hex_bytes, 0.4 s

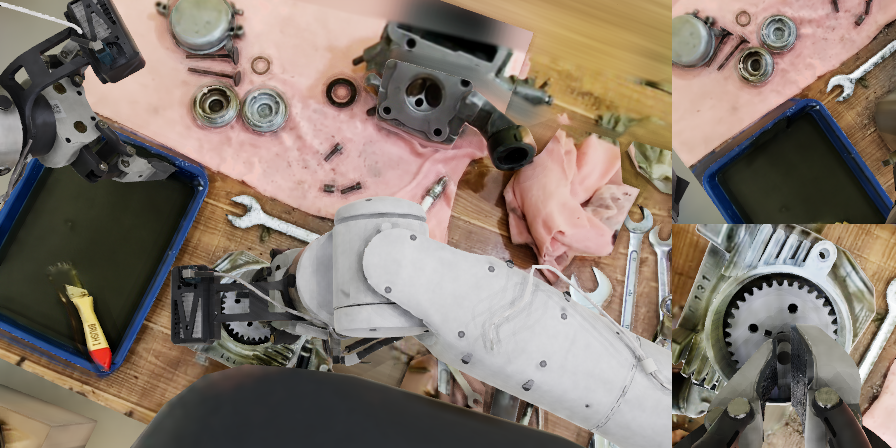R -79 918 95, -48 88 -2, -4 0 100, 7. L -184 811 263, 59 73 34, 50 0 -86, 120. Camera 1044, 0 98 19, 100 0 0

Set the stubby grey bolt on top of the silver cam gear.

807806800800800800C0C800800800800800800000
